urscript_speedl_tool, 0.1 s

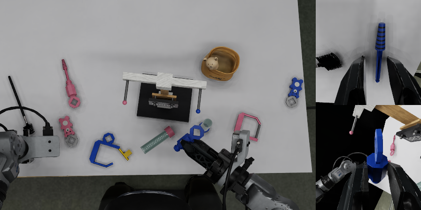R 60 831 78, -78 11 61, 35 89 29, 22. L -311 1016 72, 0 100 1, 9 1 -100, 25. Camera 1028, 0 98 18, 100 0 0

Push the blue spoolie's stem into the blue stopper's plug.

speedl(in_tool([0.000, 0.000, 0.000, 0.00, 0.00, 0.00]), a=5) # right
rq_move(255) # right
speedl(in_tool([-0.018, -0.014, -0.001, 0.05, -0.04, 0.03]), a=5) # left
rq_move(188) # left
